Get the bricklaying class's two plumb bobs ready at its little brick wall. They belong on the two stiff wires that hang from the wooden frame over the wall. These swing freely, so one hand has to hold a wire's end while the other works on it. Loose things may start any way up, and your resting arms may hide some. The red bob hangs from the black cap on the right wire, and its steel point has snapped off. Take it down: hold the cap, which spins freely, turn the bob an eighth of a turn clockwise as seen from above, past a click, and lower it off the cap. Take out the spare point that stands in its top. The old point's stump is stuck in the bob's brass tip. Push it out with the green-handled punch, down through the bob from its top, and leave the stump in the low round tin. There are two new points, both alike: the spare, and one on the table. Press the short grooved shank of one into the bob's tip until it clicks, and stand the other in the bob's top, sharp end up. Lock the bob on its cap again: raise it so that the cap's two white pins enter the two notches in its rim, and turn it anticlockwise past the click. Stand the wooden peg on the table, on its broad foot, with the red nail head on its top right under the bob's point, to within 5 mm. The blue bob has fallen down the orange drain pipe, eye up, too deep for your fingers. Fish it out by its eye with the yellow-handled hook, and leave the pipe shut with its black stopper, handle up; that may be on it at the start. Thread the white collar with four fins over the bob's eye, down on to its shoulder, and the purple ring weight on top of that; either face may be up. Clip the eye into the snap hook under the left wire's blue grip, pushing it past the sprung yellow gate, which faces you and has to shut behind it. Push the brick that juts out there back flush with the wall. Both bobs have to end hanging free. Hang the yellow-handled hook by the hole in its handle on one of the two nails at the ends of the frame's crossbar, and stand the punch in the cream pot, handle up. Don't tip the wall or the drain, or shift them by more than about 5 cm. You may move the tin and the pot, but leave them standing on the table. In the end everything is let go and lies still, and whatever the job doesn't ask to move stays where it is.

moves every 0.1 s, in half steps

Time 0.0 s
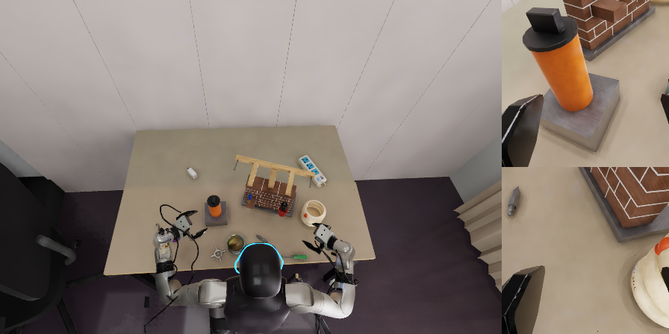C555 R560771352436554555556483581082e576751282 L448760360576531558555519418082e428754291

R489488505505506506472 L529500501500502496476
R479476508509512514472 L560498504500502491476
R471466509513514518484 L582498505501504488487
R470462512513514518500 L586496503500504487500
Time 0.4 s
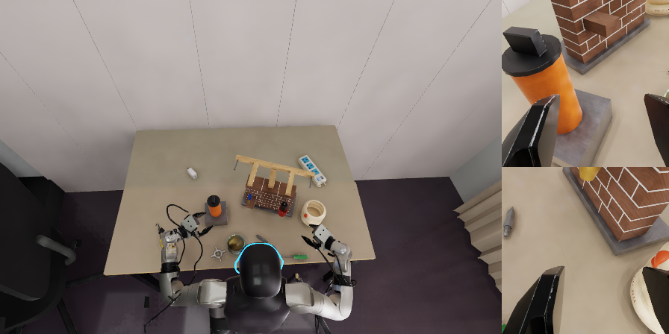C555 R557768353436548561561483577055e575753280 L456760361577528557555517418059e429756291

R470462512513514518500 L586498503500504487500
R469464510513516518500 L584496504500504487500
R471464509513516518500 L587496505500504487500
R469464510513516518500 L588496504500506487500
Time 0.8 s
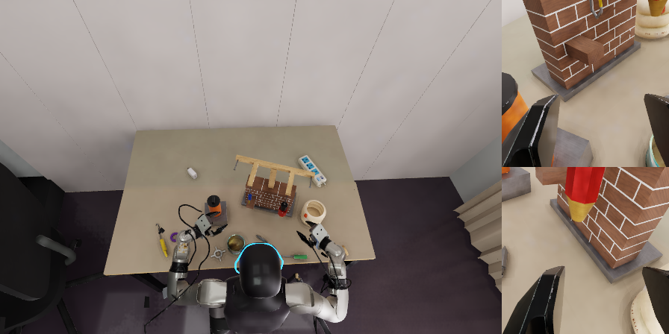C555 R552761356439534571571485568054e573757279 L472759362580520556555513417059e434761293

R471464509510514517500 L586498503501506488500
R469464508511514519500 L586498503501506488500
R469464510513514518500 L586500503501504488500
R469466508513514518500 L588500502501504488500
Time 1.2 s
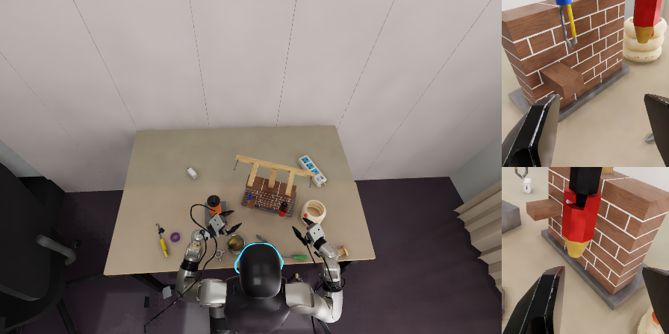C555 R547756358443522580579489560054e569761279 L487758363583512555554509416059e439766296

R469464508512514516500 L588500502502504490500
R467466509512514516500 L589500501502506490500
R467468509510512517500 L587500500502506490500
R464470508510512517500 L587500500501506488500
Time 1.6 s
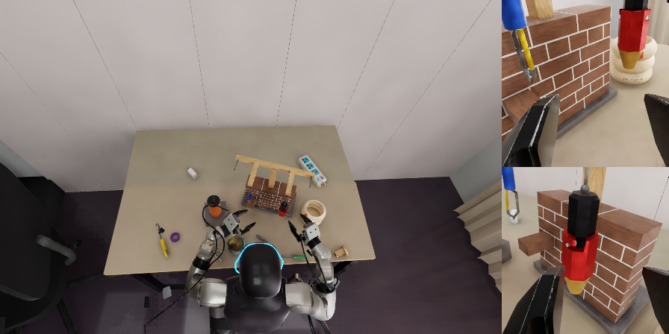C555 R543750360450511586585492551054e565764281 L499758364584506553553506415059e446769300

R463470507511512519500 L588500502501506488500
R462472505510510517500 L583498502502506490500
R472482502507506510500 L559498498502504495500
R480492501 L549498496502504495500
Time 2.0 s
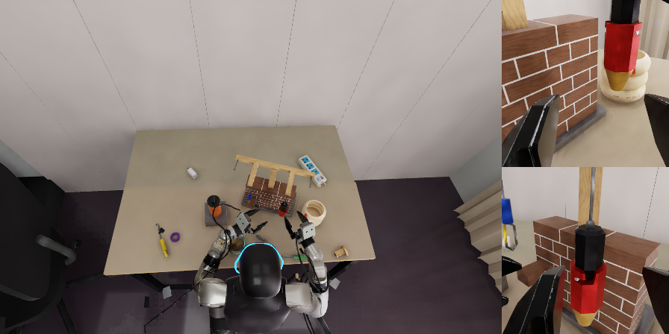C555 R539745361457500590590498543054e561768283 L512758365585501552552502415059e454772303

R487500500 L549496496504504494500
R488500499e510494497 L551492495504504494500
R490500498e511492495 L543494497503504496500
R488500497 L538494495503506496500
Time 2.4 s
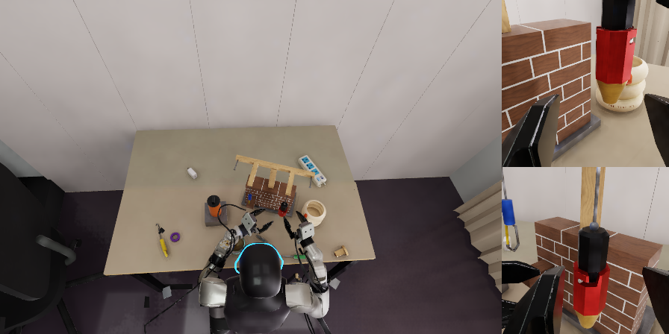C555 R538744361456500590590498544054e562767283 L518758365585498552552501415059e458772304

R493502499 L533494495503506496500
L530492494505504496500
L530490492505504496500
L530490492505504496500
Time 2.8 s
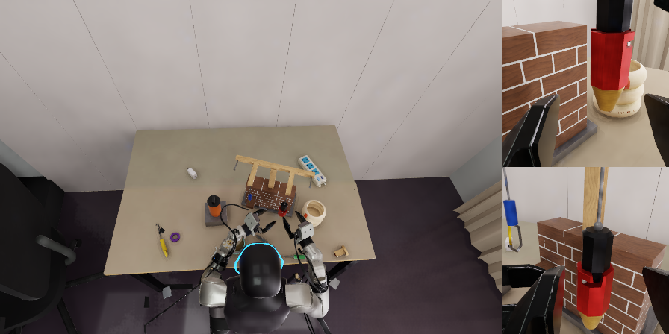C555 R537745361456500590590498544054e562767283 L521759366585496552552500415059e460773305

L530490492503504496500
Re511492495 L523490493504504498500
Re511492495 L518490491504506498500
L515492490504506498500
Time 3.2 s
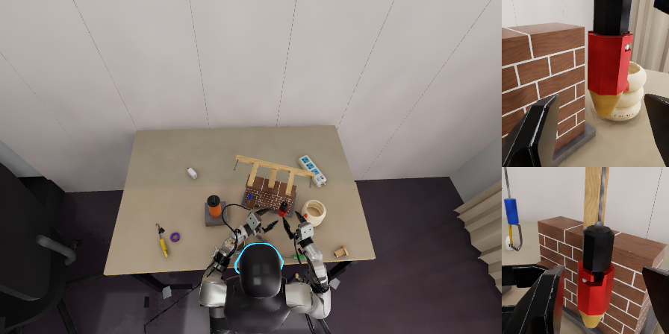C555 R537745361456500590590498544054e563766282 L523759366585496552552499415059e462773305

L514492491
L515490490
L515490490
L510492493
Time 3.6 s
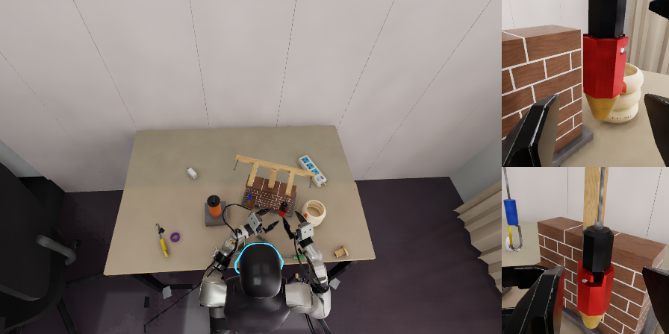C555 R537745361456500590590498544054e563766282 L524758365586495551551500414059e462772306

L506494495
L505496496
L504498498
hold
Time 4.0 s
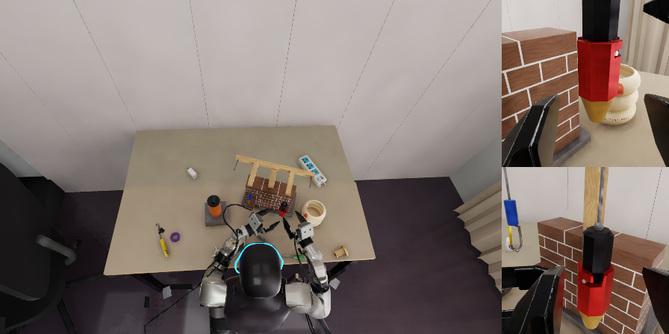C555 R537745361456500590590498544054e563766282 L525757365586494550550500413059e462772306

hold
hold
hold
R493500517498506501500 L516500510498498501500
R485502534498512501500 L528500517498496501500
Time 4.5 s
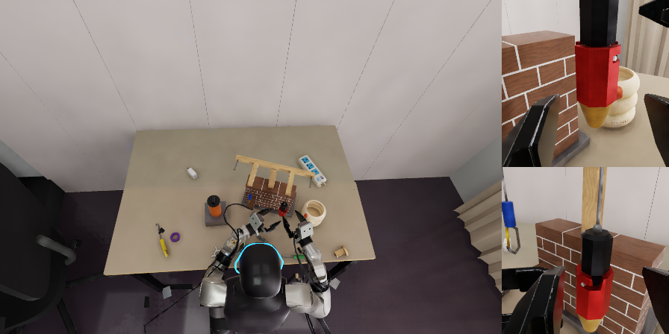C555 R536744363457499590590498543054e563767284 L526757366587494550550500413059e463772307

R481504538498514501500 L531502523
R490510525497510499500 L517508516
R492508520497508499500 L513506514501496502500
R493504519500508500500 L515504513
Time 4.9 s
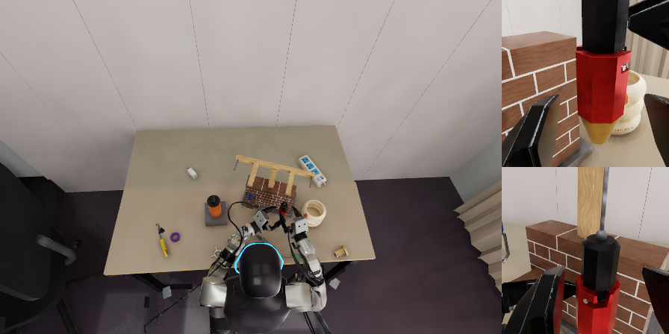C555 R534745367463500593593499537054e560768289 L530757368586494551551500414059e467771309

R492500520500508500500 L517500512
R493502519500508500500 L514502511
R493500517500508500500 L513502509498496501500
R493502517500508500500e499498516 L513500509
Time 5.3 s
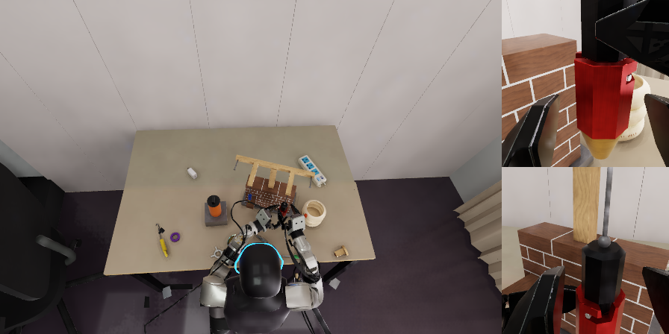C555 R533745370467500594594500533054e559768292 L533757370585494552552501415059e469770311

R491500518500506500500e500496518 L513500509
R491498513 L509504509
R494496505 L504504505
R496496502
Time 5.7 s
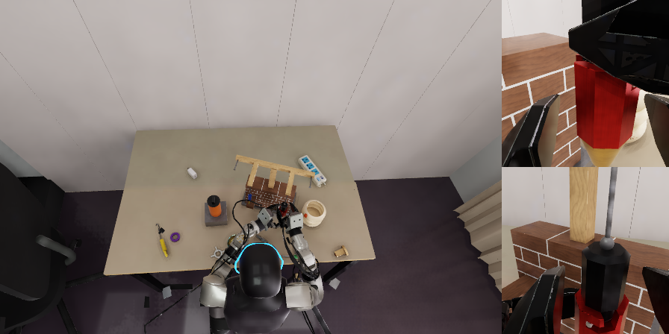C555 R532746372470501595595499530054e559768294 L535757371585495553553500415059e470770311

R496494502
R496494502
R496494500
R497496499
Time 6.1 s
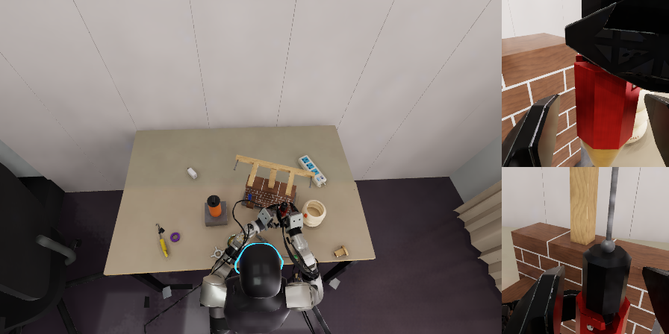C555 R532746372470500595595499530054e559768294 L535757371585495553553500415059e470770311

hold
hold
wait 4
R500500500500500500460 L500498500500500500460
R500500500500500500460 L500498500500500500460
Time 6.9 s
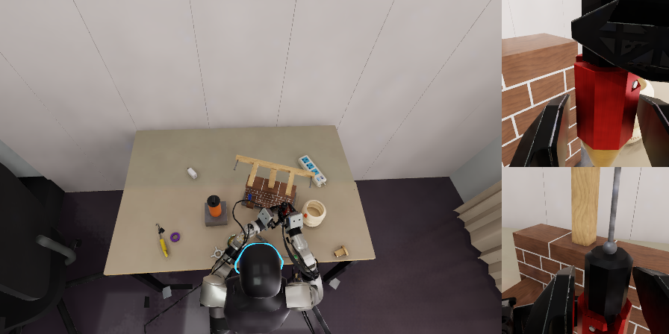C555 R532745372469500595595500531040e558768294 L535757371585495553553500415045e470770311

R500500500500500500460 L500500500500500500460
R500500500500500500473 L500500500500500500467
R500500500500500500473 L500500500500500500467
R500500500500500500473 L500500500500500500467
R498500501499488498490 L500500500500506500490
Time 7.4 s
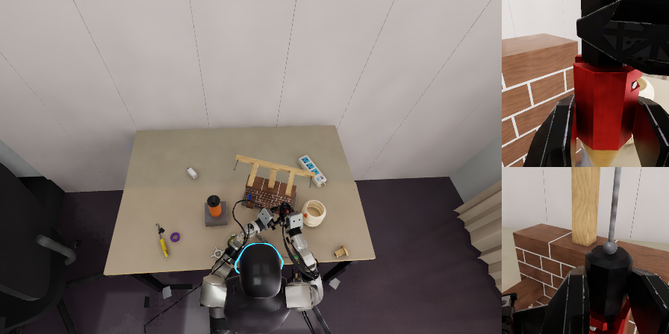C555 R532745372469500595595500531028e558768294 L535757371585495553553500415034e470770312

R498500501499476498490 L502500499500512500490
R497498499500468500490 L499500498500516500490
R495498498501466502490 L497500499499516498490
R496498497501464502490 L499500498499516498490
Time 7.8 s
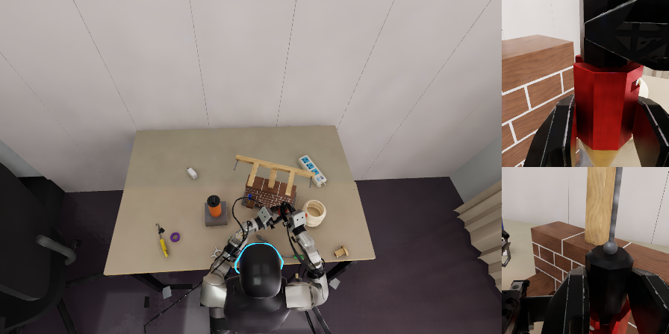C555 R532745372455501589589498545028e562765294 L535757371588495547547502412034e470769314

R496498497499464503490 L501500497499518498490
R496498497499464503490 L498500496499518498490
R496498497499464503490 L498500496499518498490
R498498496499464503490 L498500496499518498490
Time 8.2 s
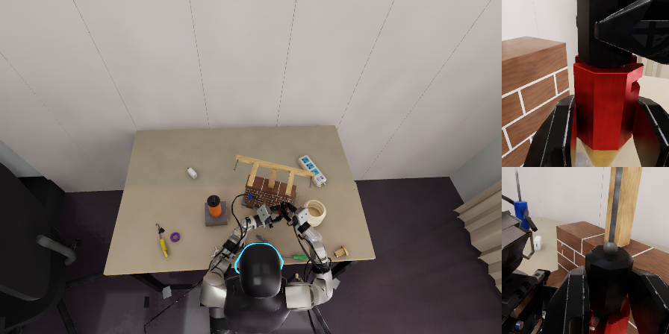C555 R531745372435501576576498565028e566762296 L535757371593495537537502407034e469767316

R498498496499464503490 L499500498498518501490
R499498498499476503490 L499502498499512498490
R501500497501490502490 L499500498499506498490
L499502498
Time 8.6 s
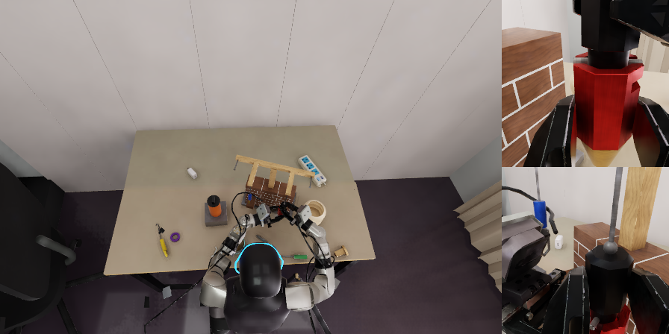C555 R530745372426500567567499574028e567760298 L535759371595497531531500405034e469765318

L501508497
L502512499
L500512500
R502498499500500500519 L498522501
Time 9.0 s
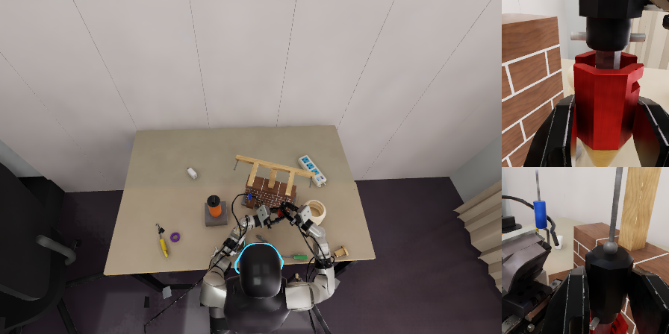C555 R530745372426500567567499574029e567760298 L535763371595497531531500405034e469766317

R502498499500500500519 L498532501
R503498501500500500515 L498538501
R504498503 L496538500
R523500484 L469520486504498498490
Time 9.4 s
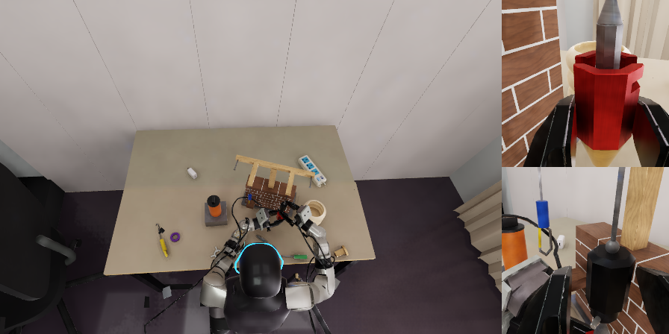C555 R530745371425500566566499575045e567760298 L535770371595497531531500405034e471766316

R543500464 L443502474
R546496458 L443484470505496497490
R512498452498504496489 L465462455504492498490
R484512443492508493489 L477450442503484501490
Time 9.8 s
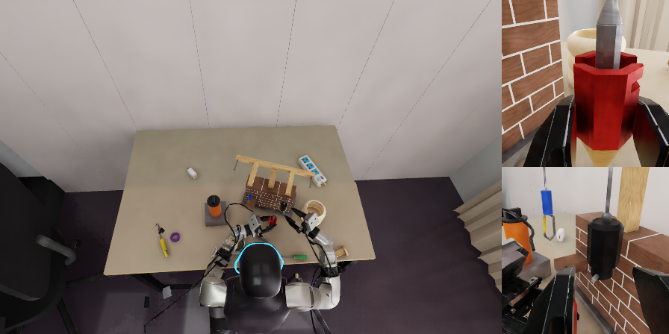C555 R536748363427503568568501573038e570760289 L525772364593500536536499407034e462772308

R471520441489508490494 L484448439502484504490
R459518456489506492500 L494458461505490502490
R455518471490504494500 L498474486504496500490
R454522478488504494500 L499490498
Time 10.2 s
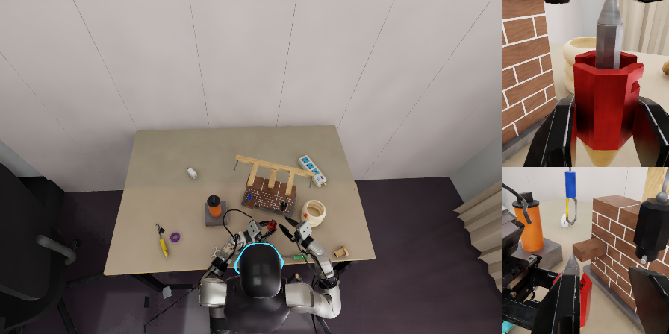C555 R529751356430511570571501570035e570760282 L524766357591501541541500409034e459774301

R460526482488502497500 L498494501
R472520487490502498500 L498494501
R478516500493500499500 L498494501
R481512507 L498494501
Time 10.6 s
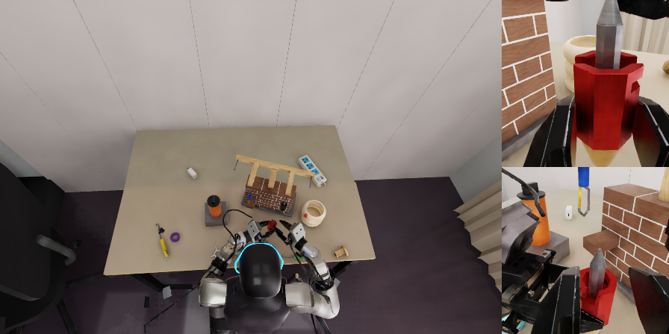C555 R524753355430515570571503570035e569761283 L524767357591501541541500409034e459774301

R483510510 L498494501
R488512512 L498494501
R488512512
R489512514
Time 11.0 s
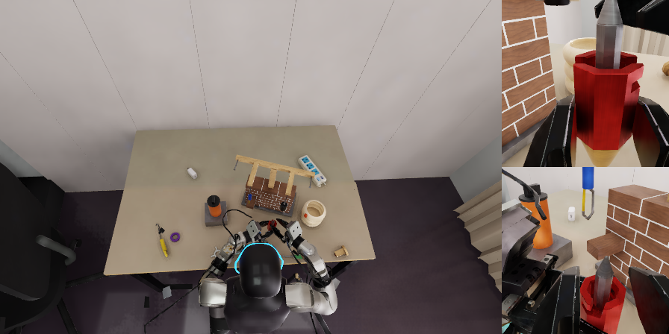C555 R522753356430515570571503570035e568762286 L524766357591501541541501409034e459774301

R490512511
R495510507
R497508504
R499506503
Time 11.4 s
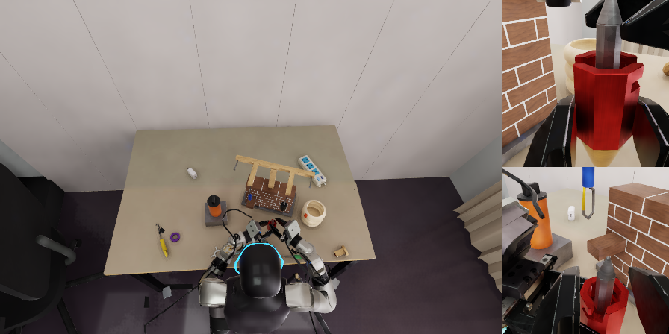C555 R521754357430515570571504570035e567762287 L524766357591500541541501409034e459774301

R499506503
R501506502
R501504502
hold
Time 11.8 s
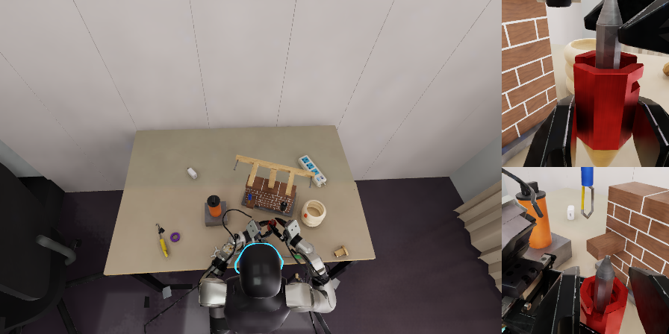C555 R521754358430515570571504570035e567763287 L524766358591500541541501409034e459774301

hold
hold
hold
R500500500500502500465
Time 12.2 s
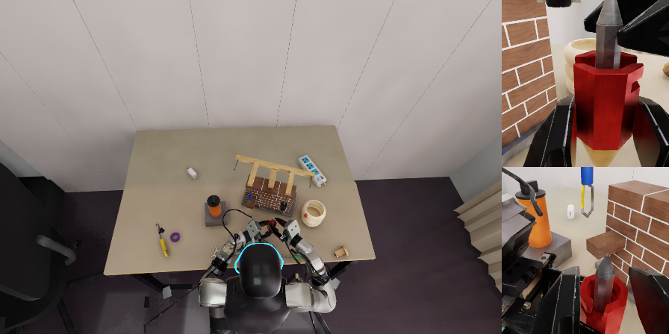C555 R521754358431516570571504570028e567763287 L524766358591500541541501409034e459774301

R500500500500502500465
R497500499502500499480
R497500499502500499488
R499500498500500500488
